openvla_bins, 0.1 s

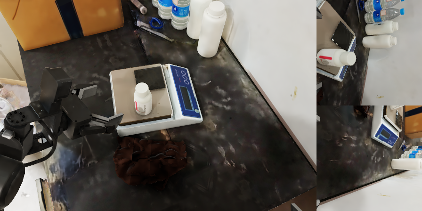R 319 184 594, -28 -39 88, 94 -30 16, 107. L -111 -6 652, 68 -28 68, 65 65 -38, 92. Camera 742, 0 -49 -87

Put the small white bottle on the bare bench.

128 128 128 128 128 128 255 129 126 128 128 128 128 219
